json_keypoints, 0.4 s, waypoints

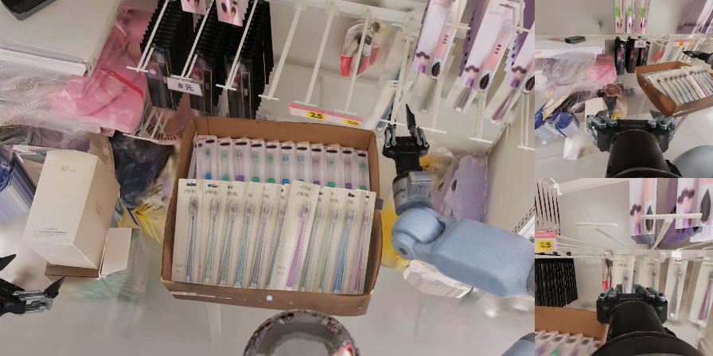R 699 -207 713, 99 8 -8, 8 -100 1, 28. L 291 461 767, 74 -30 -60, -36 -93 2, 103. Camera -87 27 1950, 44 3 -90, 6 -100 0
{"right": {"points": [579.7, -215.9, 723.0, 697.1, -182.8, 712.9, 700.8, -230.7, 713.4]}, "left": {"points": [201.8, 496.3, 838.9, 269.0, 402.9, 768.3, 313.0, 518.1, 765.8]}}

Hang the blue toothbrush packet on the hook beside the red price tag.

{"right": {"points": [550.1, -220.6, 725.3, 667.5, -187.5, 715.0, 671.2, -235.8, 715.6]}}
